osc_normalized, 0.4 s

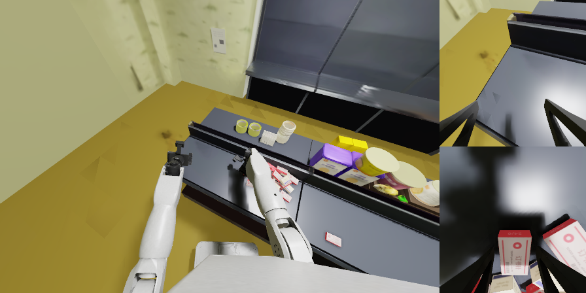R 570 -110 20, -1 1 -100, 81 -59 -1, 56. L 605 294 178, 79 7 -61, -1 -99 -14, 89. Base. Camera 158 60 896, 58 1 -82, 2 -100 0

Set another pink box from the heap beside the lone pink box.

[0.000, 0.005, -0.007, 0.000, 0.004, -0.002, 0.02, 0.000, 0.000, 0.000, 0.000, 0.000, 0.000, -0.97, 0.000, 0.000, 0.000]
